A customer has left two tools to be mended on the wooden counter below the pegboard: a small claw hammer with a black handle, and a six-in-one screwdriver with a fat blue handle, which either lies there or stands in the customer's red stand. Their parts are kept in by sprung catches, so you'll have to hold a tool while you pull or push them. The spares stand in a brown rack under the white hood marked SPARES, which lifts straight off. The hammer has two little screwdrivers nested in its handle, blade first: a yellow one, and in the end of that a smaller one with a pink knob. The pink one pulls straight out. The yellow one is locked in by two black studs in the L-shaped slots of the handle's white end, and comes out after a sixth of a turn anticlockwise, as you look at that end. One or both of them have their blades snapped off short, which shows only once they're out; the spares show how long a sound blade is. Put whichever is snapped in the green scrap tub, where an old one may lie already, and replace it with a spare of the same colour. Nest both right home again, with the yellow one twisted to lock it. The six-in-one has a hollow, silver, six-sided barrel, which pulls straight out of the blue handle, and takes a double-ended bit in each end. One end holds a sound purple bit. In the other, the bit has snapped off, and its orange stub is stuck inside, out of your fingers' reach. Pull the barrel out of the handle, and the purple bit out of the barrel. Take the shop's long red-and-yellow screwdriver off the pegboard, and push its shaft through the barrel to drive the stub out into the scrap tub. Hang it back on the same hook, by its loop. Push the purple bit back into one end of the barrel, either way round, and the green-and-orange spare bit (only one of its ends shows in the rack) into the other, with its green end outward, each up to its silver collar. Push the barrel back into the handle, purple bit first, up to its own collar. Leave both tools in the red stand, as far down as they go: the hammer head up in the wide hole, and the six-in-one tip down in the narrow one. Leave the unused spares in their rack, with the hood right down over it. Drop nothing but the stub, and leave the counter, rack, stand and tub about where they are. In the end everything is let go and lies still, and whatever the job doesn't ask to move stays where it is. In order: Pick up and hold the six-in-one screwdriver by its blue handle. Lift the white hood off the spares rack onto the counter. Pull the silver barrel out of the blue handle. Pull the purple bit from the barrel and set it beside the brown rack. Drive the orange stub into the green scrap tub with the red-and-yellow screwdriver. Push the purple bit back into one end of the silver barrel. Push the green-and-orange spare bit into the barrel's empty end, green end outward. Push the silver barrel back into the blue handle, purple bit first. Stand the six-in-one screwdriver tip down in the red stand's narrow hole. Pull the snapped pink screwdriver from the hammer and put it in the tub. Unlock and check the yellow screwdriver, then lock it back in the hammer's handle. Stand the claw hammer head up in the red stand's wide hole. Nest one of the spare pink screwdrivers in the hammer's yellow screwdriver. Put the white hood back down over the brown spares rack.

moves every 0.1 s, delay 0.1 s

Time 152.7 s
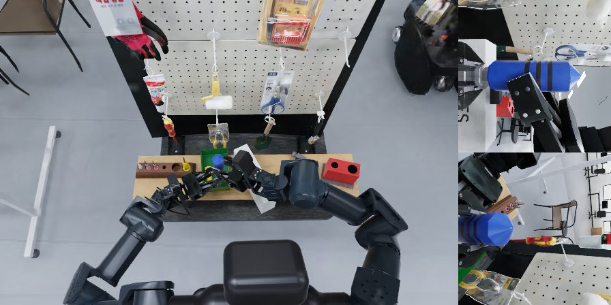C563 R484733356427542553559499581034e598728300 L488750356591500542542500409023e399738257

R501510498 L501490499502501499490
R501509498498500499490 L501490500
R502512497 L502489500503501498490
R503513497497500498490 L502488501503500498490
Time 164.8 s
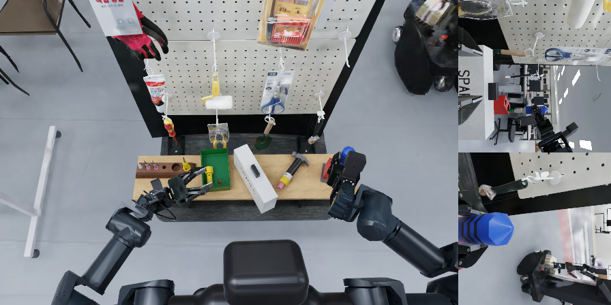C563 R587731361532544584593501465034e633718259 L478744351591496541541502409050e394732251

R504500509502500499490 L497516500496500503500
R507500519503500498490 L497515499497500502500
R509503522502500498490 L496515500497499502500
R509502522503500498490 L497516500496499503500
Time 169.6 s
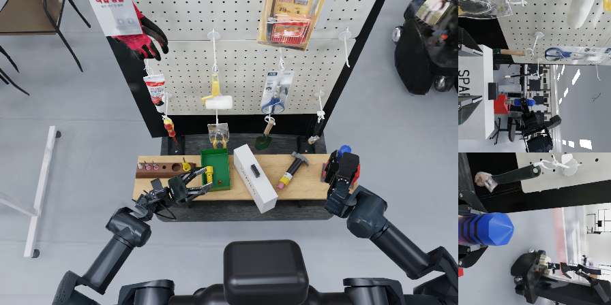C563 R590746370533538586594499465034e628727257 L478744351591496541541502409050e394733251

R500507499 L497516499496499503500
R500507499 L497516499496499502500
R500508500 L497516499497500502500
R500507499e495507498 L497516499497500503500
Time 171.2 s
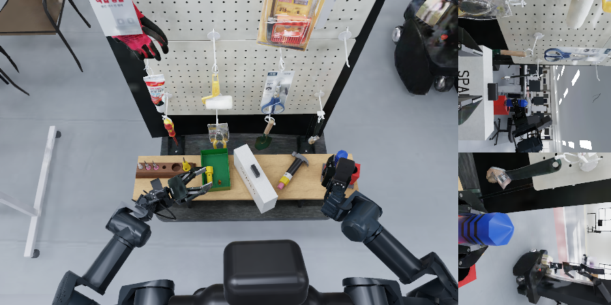C563 R590755370533539586593499464034e625732255 L477744351591496541541502409050e394733251

R500504499 L497516499496500503500
R500504498 L497516500496499503500
R500504498 L497515500497499503500
R500504498 L497515499497499502500
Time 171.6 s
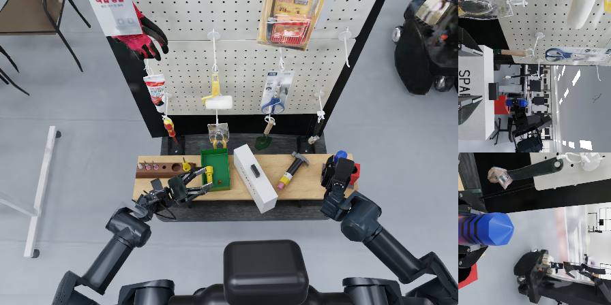C563 R590755370533539586593499464034e625732255 L478745351591496541541502409050e394733251

R500504498 L497516499497499502500
R500504498 L497517500496500503500
R500504499 L497517500496500503500
R500500500500500500490 L496515500496499503500
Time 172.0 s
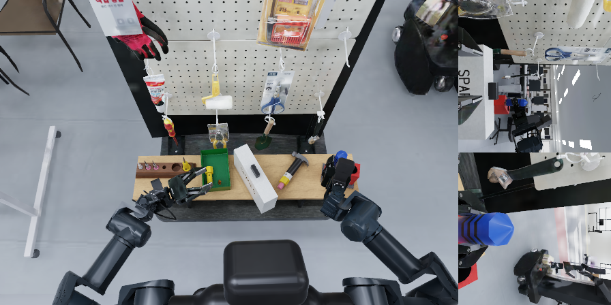C563 R590755370533539586593499464034e625732255 L478744351591496541541502409050e394733251

L496516500496499503500
L497516499497499503500
L497516499496499502500
L497516499496500502500
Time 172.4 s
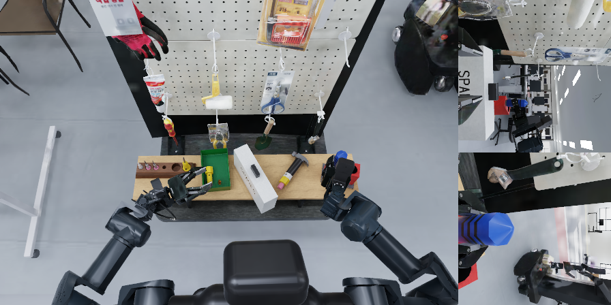C563 R590755370533539586593499464034e625732255 L477744351591496541541502409050e394733251

L497516499496500502500
L497516500497499503500
L497516500497499503500
L497516500496499503500
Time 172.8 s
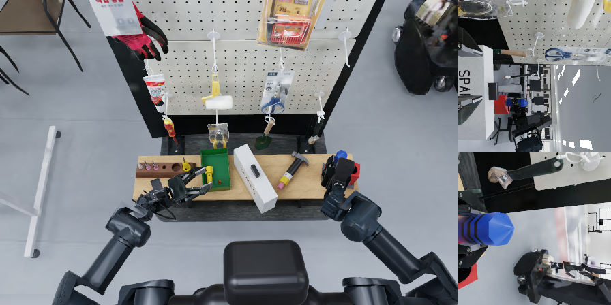C563 R590755370533539586593499464034e625732255 L477744351591496541541502409050e394733251

L497516499496499502500
L497515499497500502500
L497515499497500502500
L497516500496499503500
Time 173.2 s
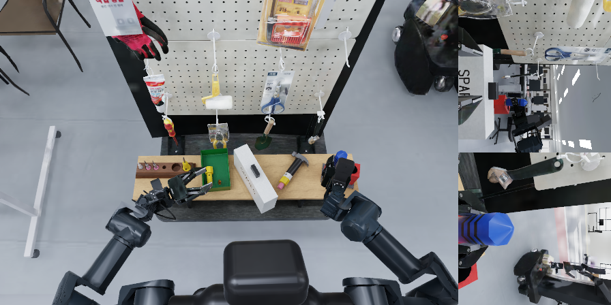C563 R590755370533539586593499464034e625732255 L477744351591496541541502409050e394733251

L497516500496499503500
L497515500497499503500
L497515500497499503500
L497515499497499502500
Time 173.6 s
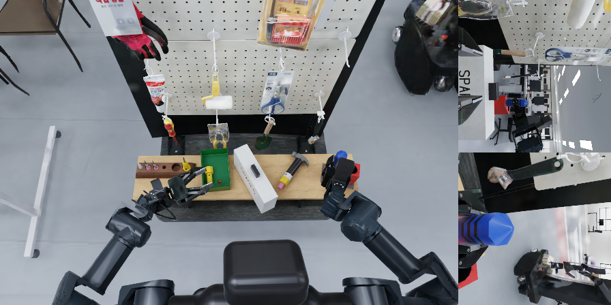C563 R590755370533539586593499464034e625732255 L478745351591496541541502409050e394733250

R500500500500500500523 L502515497496492502500
R500500500500500500523 L507515495496485503500
R494496487500500500520 L509515490496487503493
R489491474500500500506 L507515491496489502493
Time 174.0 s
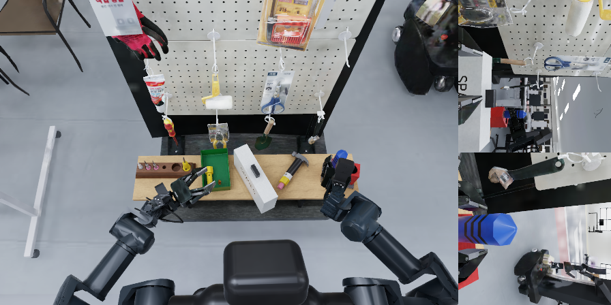C563 R590756368534539586593499464053e625732255 L480744351584496554554502416049e394733247

R485488469 L506516492496489502495
R490492481 L503516494496494502500
R483498493497501507500 L505515493496491502500
R475501498493503512500 L507515494496484503500
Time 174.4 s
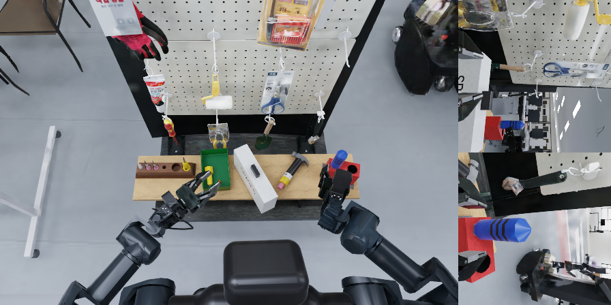C563 R585754359533542584593500463056e626731251 L482743349576496565565501424044e395734242

R470500505493503514500e473529517 L513515489496484502500
R471502511492503515500e469529520 L513515489496484502500
R474504513492504515500 L508515492496491502500
R475503514492505515500 L504515494496499502500
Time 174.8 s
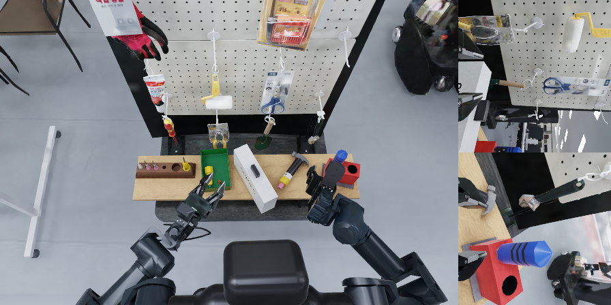C563 R573757360527560576590513458056e616741257 L486743347559496581581501441043e399738237

R473506513490504514500 L499517498496500503500
R474507514490504513500 L498517498496500503500
R477510515488505509500 L498517498497500503500
R481512515486505506500 L498517499497500503500
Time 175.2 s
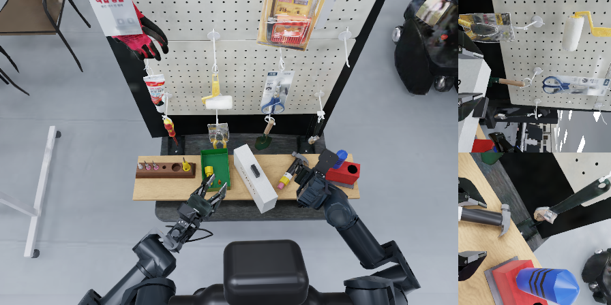C563 R561761364517576563583523450056e607744269 L487742347559496581581500441043e399738237

R496509511490503500500e526447546 L498518499497499503500
R498508511491502497500e507461537 L499517499497499503500
R493510510489502498500 L499517498496500503500
R496506512492502497500 L499518498496500503500
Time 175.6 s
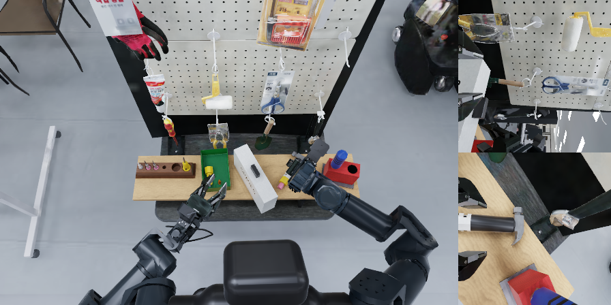C563 R557767367517587547580516442056e615726287 L487742347558496581581500441043e400739236

R497502508496501498500 L498517499497500503500
R498502507496501498500e495485515 L498517499497500503500
R497503507495501499500e494485516 L498517499497500503500
R497501508496501499500 L499517498497500503500
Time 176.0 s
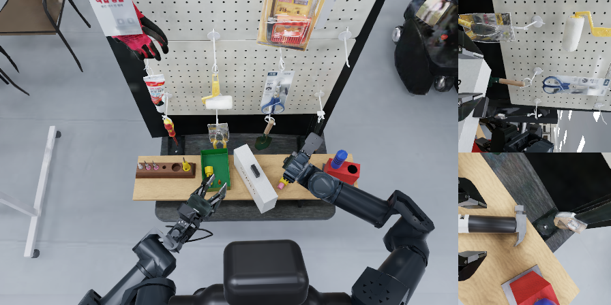C563 R556770369520590538579507440056e612719295 L487742347559496581581500441043e399738237

R497502507496501499500 L498517499497499503500
R496503506496500499500 L498517499497499503500
R497502506496500498500 L499517498497500503500
R498501505497501499500e495485512 L499517498496500503500
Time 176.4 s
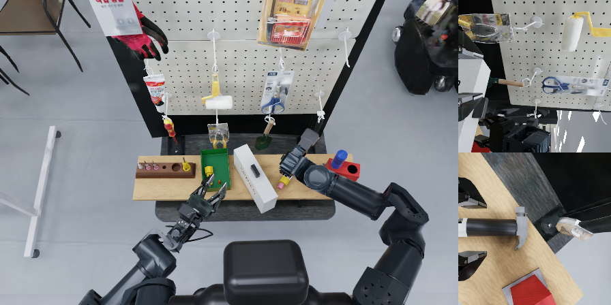C563 R554772371522592531579502439056e609716299 L487742347559496581581500441043e400739236

R499498504 L499518498496500503500
R501497504 L498517498497500503500
R500498502 L498517499497500503500
R499498502 L498518499497499503500
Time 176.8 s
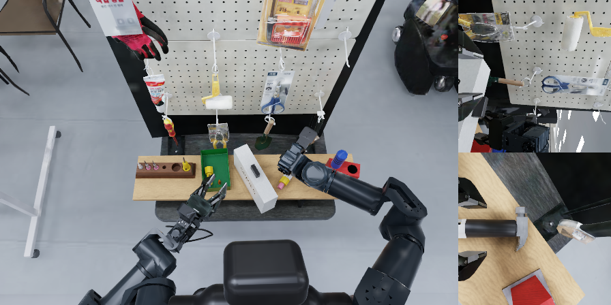C563 R554773371523593529579500438056e608713302 L487742347559496581581499441043e400738236

R499497502 L498517499497499503500
R499497502 L499517498496500503500
R499497502 L499518498496500503500
R499497502 L498517499497500503500
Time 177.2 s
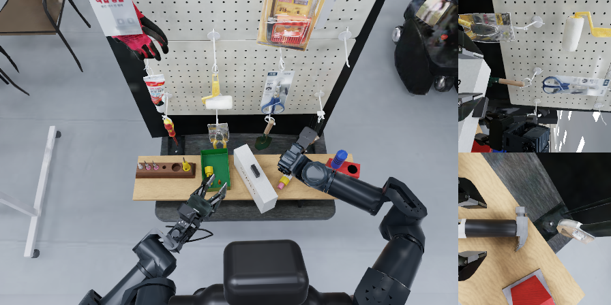C563 R554773371523593529579500438056e608713302 L487742347559496581581499441043e400739236

R499498502 L498517499497500503500
L498517499497499503500
L498517499497499503500
L499517498497500503500
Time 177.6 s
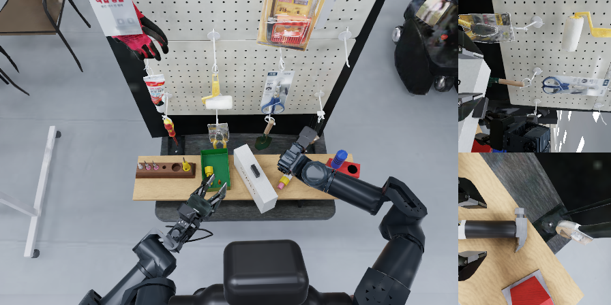C563 R554772372523593529579500438056e608713302 L487742347558496581581499441043e400739236

L499517498497500503500
L499518498496500503500
L498518498496500503500
L498517498497500503500
L499516499497500503500
L499518499497500504500
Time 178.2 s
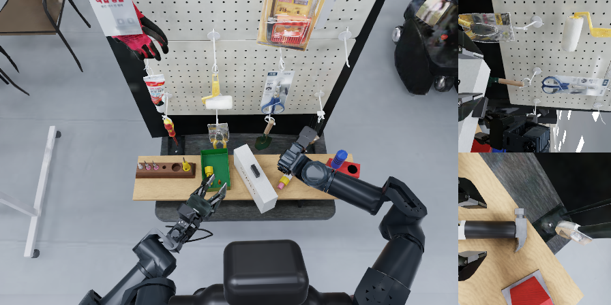C563 R554772372523593529579500438056e608713302 L487742347559496581581499441043e400739236

L499517499497500503500
L499517499497500503500
L498517499496499503500
L499517499496499503500
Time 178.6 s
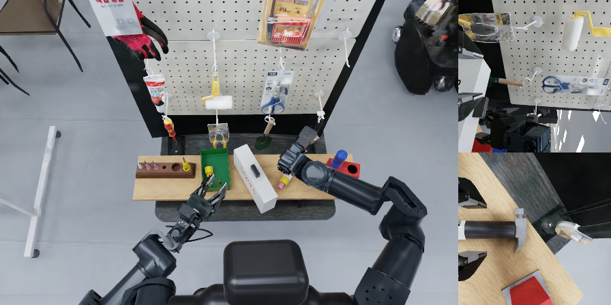C563 R554772372523593529579500438056e608713302 L487743347559496581581500441043e400739236

L499516498497500503500
L499516498497500503500
L499516498497500503500
L498517499497500503500
L498517499497500503500
L498517499497500503500
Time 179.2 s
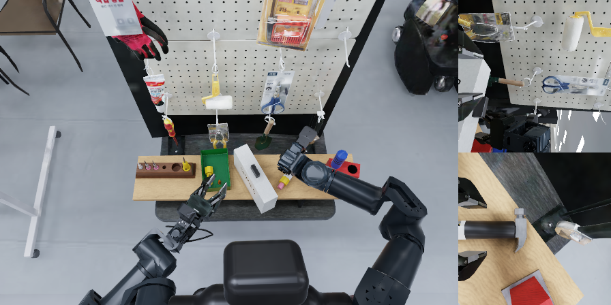C563 R554772372523593529579500438056e608713302 L487742347559496581581499441043e400739236

L498517499497500503500
L498517499497499503500
L498517499497499503500
L499517498497500503500
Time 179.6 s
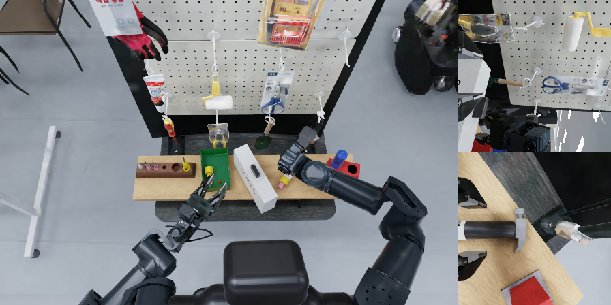C563 R554772372523593529579500438056e608713302 L487742347559496581581500441043e400739236

L499517498496500503500
L499518498496500503500
L498517498497500503500
L498517499497500503500
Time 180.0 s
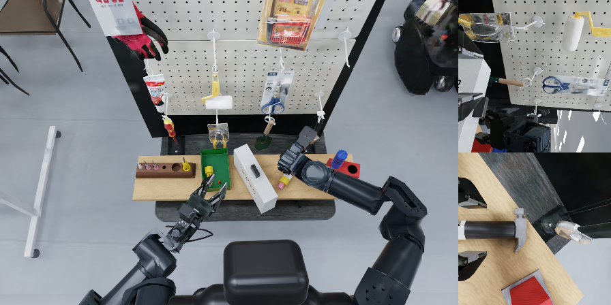C563 R554772372523593529579500438056e608713302 L487742347559496581581499441043e400739236

L498518499497499504500
L498517499497499504500
L499516498497500503500
L499517498496500503500
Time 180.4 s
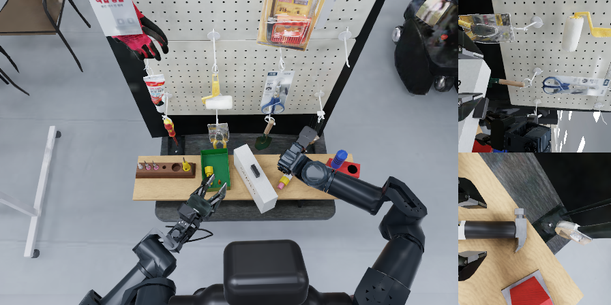C563 R554772372523593529579500438056e608713302 L487742347558496581581500442043e400739236

L499517498496500503500
L498516499497500503500
L498516499497500503500
L498517499497500503500
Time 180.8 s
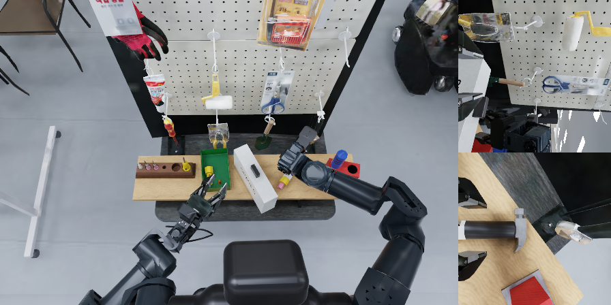C563 R554772372523593529579500438056e608713302 L487742347559496581581500441043e400739236

L498517499497500503500
L498517499497499503500e499499499
L498517498496499503500e498498499
L499517498496500503500e498498499
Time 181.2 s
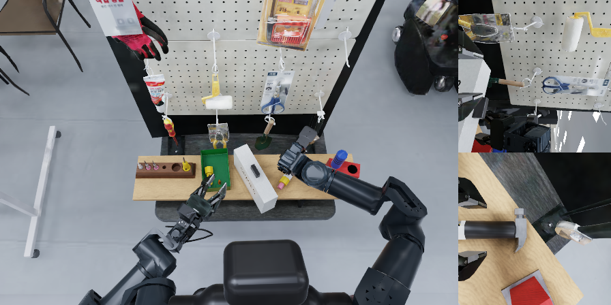C563 R554772372523593529579500438056e608713302 L487742347558496581581500442043e400738236

L499517498496500503500e499498499
L498517498497500504500
L498516499497500503500
L498516499497500503500
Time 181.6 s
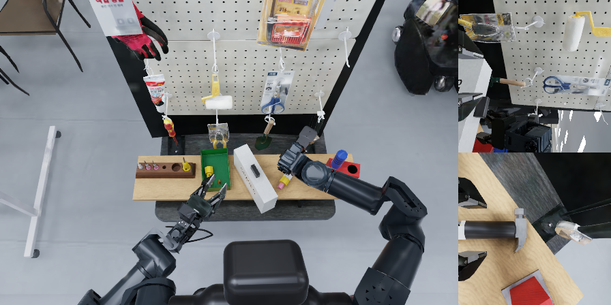C563 R554772372523593529579500438056e608713302 L487743346559497581581500441043e399738236

L499516499497500503500
L498516499497500503500
L498517499497500503500
L498517499497499503500
L498517499497499503500
L499517498497500503500
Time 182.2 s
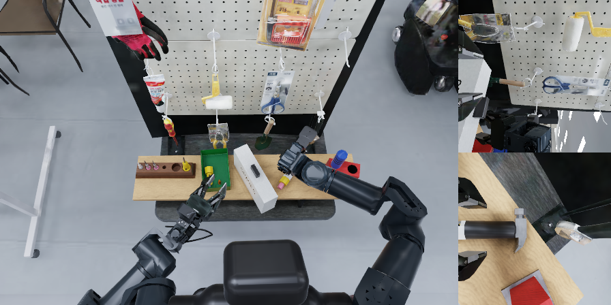C563 R554772372523593529579500438056e608713302 L486742347559497581581500441043e399738236

L499517498496500503500
L499517498496500503500
L499516499497500503500
L498517499497500503500
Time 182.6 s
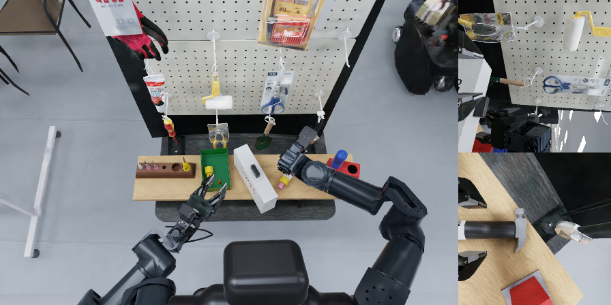C563 R554772372523593529579500438056e608713302 L487742346559497581581499441043e399738236

L498517499497500503500
L498517499497499503500
L498517499497499503500
L499517498497500503500
L499517498497500503500
